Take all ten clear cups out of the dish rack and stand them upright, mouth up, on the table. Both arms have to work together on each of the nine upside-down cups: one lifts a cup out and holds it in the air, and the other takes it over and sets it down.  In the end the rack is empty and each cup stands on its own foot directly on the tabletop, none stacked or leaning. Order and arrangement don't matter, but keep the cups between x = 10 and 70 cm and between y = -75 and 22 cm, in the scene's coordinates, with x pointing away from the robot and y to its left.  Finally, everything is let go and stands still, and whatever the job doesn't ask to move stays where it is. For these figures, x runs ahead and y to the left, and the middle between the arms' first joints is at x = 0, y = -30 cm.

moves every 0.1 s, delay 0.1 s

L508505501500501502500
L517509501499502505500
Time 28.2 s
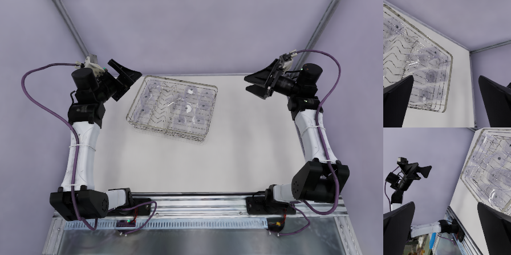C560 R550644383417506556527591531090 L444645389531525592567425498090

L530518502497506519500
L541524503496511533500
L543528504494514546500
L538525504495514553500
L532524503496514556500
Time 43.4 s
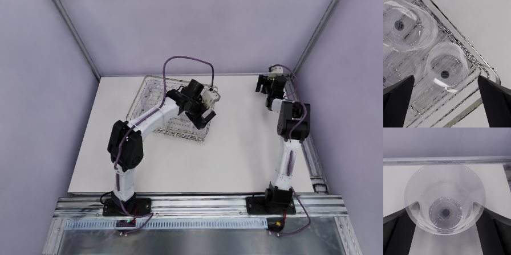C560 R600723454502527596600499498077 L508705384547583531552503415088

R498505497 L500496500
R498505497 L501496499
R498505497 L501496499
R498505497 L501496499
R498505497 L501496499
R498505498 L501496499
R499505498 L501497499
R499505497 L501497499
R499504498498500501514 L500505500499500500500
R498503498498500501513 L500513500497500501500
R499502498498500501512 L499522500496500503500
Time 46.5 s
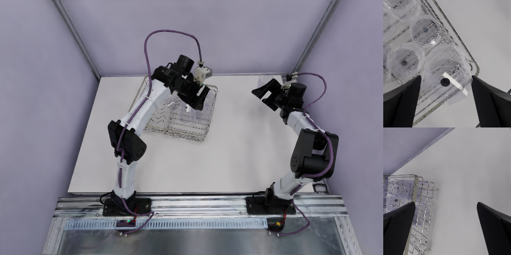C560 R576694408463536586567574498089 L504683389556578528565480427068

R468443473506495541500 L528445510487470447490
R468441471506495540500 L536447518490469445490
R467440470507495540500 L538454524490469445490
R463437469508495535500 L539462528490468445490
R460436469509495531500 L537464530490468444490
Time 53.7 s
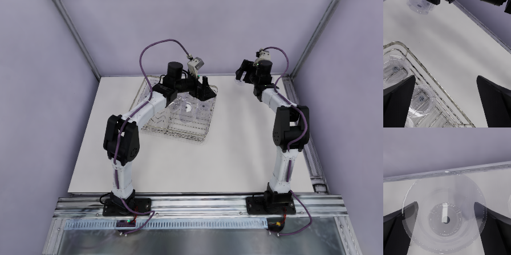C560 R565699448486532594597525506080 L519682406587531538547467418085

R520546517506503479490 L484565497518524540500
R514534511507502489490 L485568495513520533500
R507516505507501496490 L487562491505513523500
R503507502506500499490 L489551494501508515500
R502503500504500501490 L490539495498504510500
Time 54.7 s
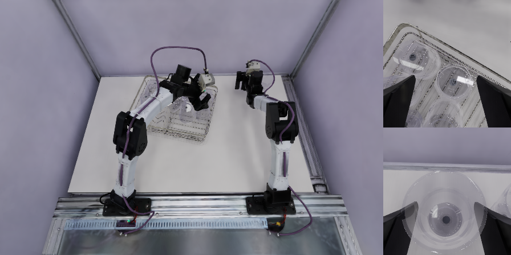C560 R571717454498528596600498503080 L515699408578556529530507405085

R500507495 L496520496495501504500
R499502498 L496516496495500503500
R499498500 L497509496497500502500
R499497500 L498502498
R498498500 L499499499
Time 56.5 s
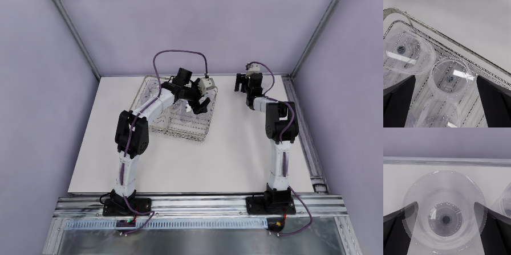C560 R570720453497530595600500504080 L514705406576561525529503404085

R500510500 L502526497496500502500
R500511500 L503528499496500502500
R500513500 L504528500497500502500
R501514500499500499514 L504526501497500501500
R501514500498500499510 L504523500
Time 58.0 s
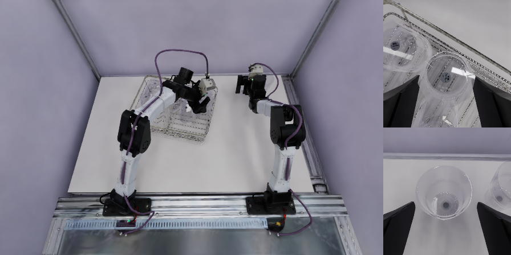C560 R571710443496529596600502503089 L514704406574564522529500404071

R484460441493496539500 L491441497485485479490
R481480442489494545500 L491452495478478470490
R483489444487494549500 L496450494476472461490
R482488445487494551500 L504437497479470455490
R478481445488494552500 L513425502484468451490
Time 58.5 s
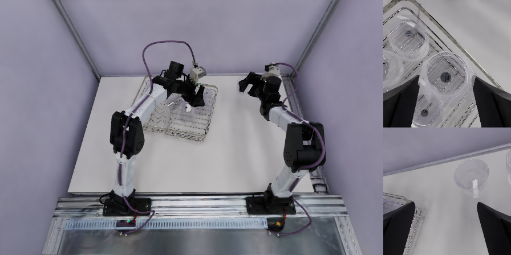C560 R566692422480525595589545507089 L509696405578555528549472418071

R476474446490493552500 L517418506487468449490
R477469447492493552500 L519422505487467449490
R479467449493494552500 L520426505486466450490
R479466448494494552500 L522433504486464450490
R478463446494494552500 L526437501486464450490
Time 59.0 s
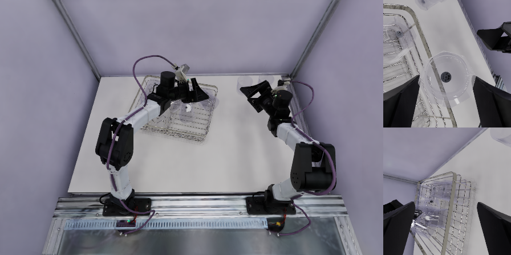C560 R559684402462517591548588504089 L512687403580529552555430455071

R476460447495495544500 L526440502486463450490
R475457449497496536500 L522441506486461449490
R474462470498497523500 L520441510488462451490
R474474488498498514500 L519444512490463454490
R484492507495501507500 L514452513494471464490
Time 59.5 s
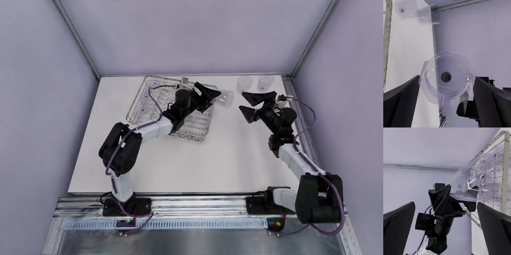C560 R550669383452499588505600504089 L526682398563514576528404494071

R493503518494504503500 L510464515497478473490
R499501517496504502500 L503470517501485482490
R501499514497504501500 L498469517504490486490
R502497509498503500500 L496466513506493488490
R501495508 L498464510507495489490
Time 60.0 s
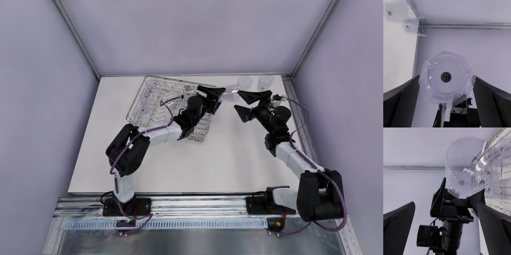C560 R547670385452500588500600500089 L531681399549511586511401506071

R501496507 L499466509507496490490
R501497507 L500467508506497491490
R500499506 L500470507506498492490
R500503504 L500480504504499495490
R500505502 L500492502
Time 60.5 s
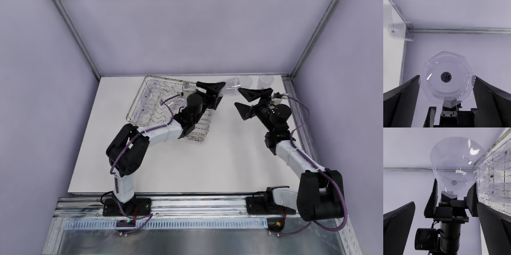C560 R547667387454499589500600501089 L531673401547503588502400502071

R500505500
L500504500
L500504500
L500504500
L500504500
L500504500
L500504500
L500504500
L500504500
L500503500
R496499514501502499500 L500503500
R491498528501505498500 L500502500
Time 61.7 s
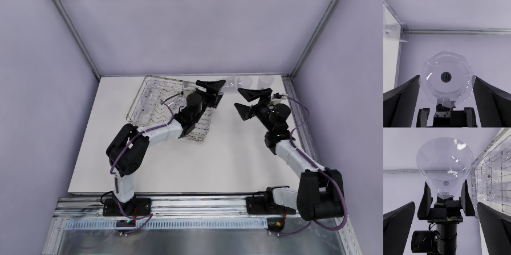C560 R547669387454502589500600498089 L531671401546501589501400500071

R487497542502505498500
R486492548503505498500
R491489542504505499500
R493488534505504500500
R495489522505503500500
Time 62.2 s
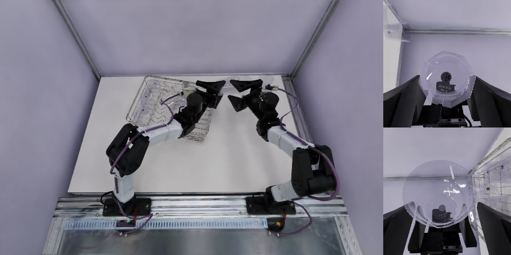C560 R541671401456505590502600496089 L531672401546502589502400501071

R497490516504502500500
R499491510503502500472
R500490507503501500472
R500491504503501500478
R501492504503501500480
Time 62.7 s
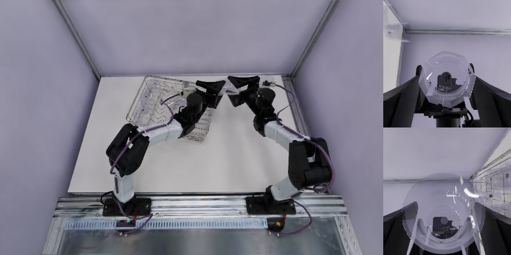C560 R540671406457504590502600497081 L531672401546502589502400501071

R501492503503501500480
R501492503503501500480
R501492503503501500490 L500499500501500499516
R502492503503501500490 L500499499501500500516
R506493510503501500490 L496500491500500500514
R510495517 L492502482
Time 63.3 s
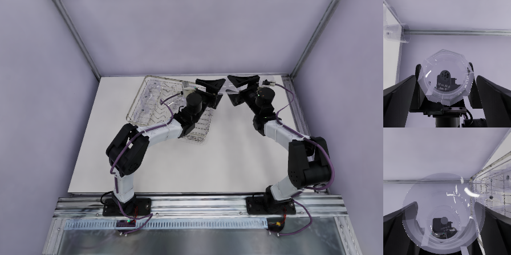C560 R540670407458503591503600498081 L530672402546501589501400501085

R517507527503500488490 L477509474499504510500
R524518534503501475490 L460514468497507519500
R526527532504501461490 L454514477497512533500
R522535526503500451490 L454518489496517544500
R518542519502499445490 L460532498494520554500
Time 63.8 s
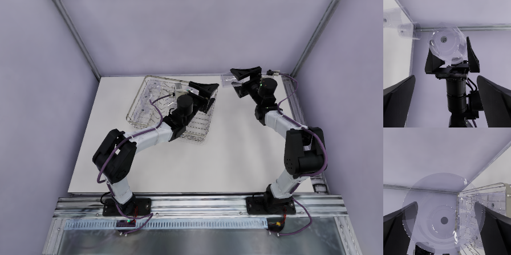C560 R546672419463506593525597504081 L520671396549508587515401501085

R518548516502500442490 L467547499490523560500
R520552515501502441490 L469554494487525563500
R520554514501503440490 L468562493485526564500
R519553513502503439490 L464573492483525566500
R517550512503502439490 L459578490481524567500
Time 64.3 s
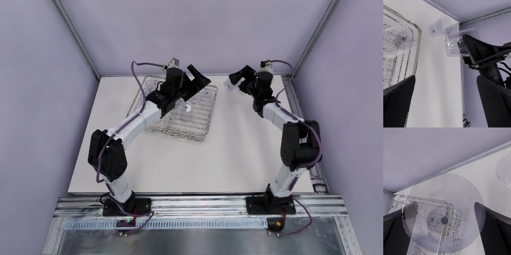C560 R551686427475522594579560507081 L508671404549539578567426495085

R517556510503502445490 L454579488481524567500
R518561510504503450490 L450574488483523566500
R516556507504502466490 L451572487486518554500
R513553502503502479490 L455570485487513543500
R509540497502501490490 L465557483490509528500
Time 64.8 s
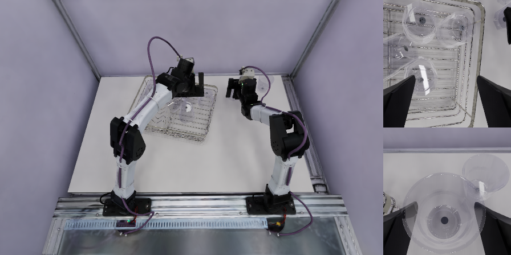C560 R554709431491531595600506508081 L499691408528573562596480481085

R506525497503501496490 L475545486493505518500
R503511497503500499490 L482535488494503513500
R502505496 L487522492496502508500
R501505495 L491511496498501506500
R501508493 L491511495497501505500
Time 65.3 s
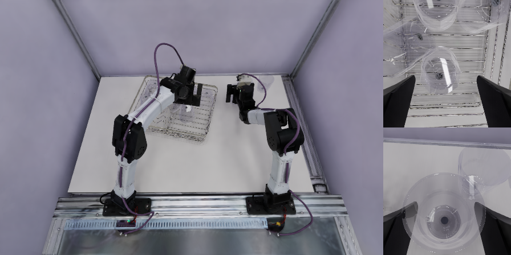C560 R556716432493528596600499507081 L494701405519580557597494477085

R502510492 L491512494497501505500
R502511492 L491512494497501505500
R501510493 L491512494497501505500
R500505496 L492510494497500504500
L494505496498500503500
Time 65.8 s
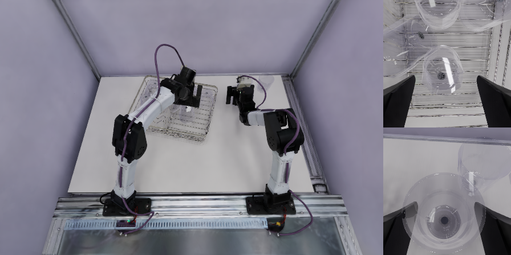C560 R556718431493529595600499507081 L493703405517581556597496475085

L497503497
L498501497
L499501497
L499501497
hold
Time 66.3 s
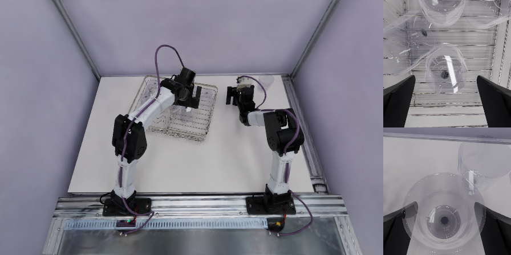C560 R556718431493530595600499507081 L492704404516582555597498475085

hold
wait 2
R500503500 L501508501499500500500
R500508500 L500516501497500501500
R500511500 L500524501496500502500
R500514500 L500530502495500502500
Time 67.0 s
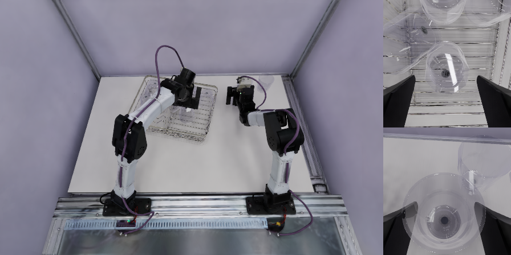C560 R556718430493529596600499507081 L492705404515583554597498476085

R500515500 L500531502495500502500
R500515500 L501528503496500502500
R500512500499500500514 L502519504
R500509500499500500509 L503513505
R500507500499500500508 L504509505500500499467
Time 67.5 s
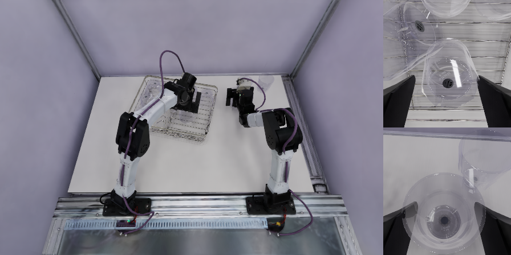C560 R556720431493528596600499507085 L491714403512587548597501476085

R500509499 L504507505501500499467
R500505494 L504505505501500499476
R501499489497500499500 L503505505501500499484
R501485481497500499500 L504493503501500499484
R502468474 L505482501501500499484
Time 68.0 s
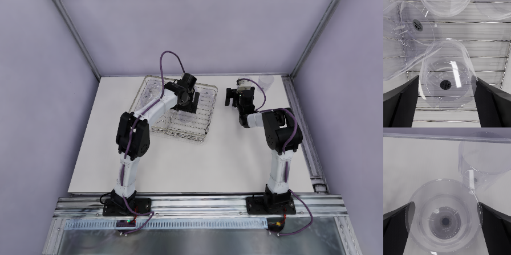C560 R556721430493528596600499507089 L491714403512587548597500476069

R501444466498500505500 L507462497
R499430459498499511500 L509442494
R497441457494497524500 L514426492503497488490
R496460456489494535500 L515421489503494479490
R494482458483491543500 L519433485501490466490
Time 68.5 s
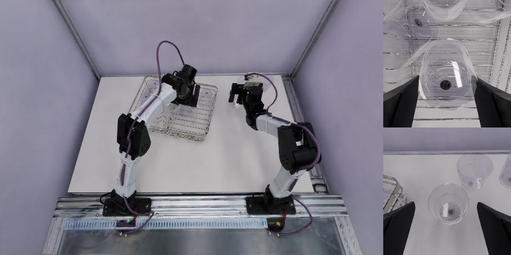C560 R556696418489522597599512509089 L492701404513586550597498477069

R496496459479490547500 L524432484502488455490
R491495459479488550500 L530429490505485445490
R485488457482487552500 L537428498508484440490
R483480457484487553500 L549432506511484438490
R484475458485487554500 L558436510512485437490
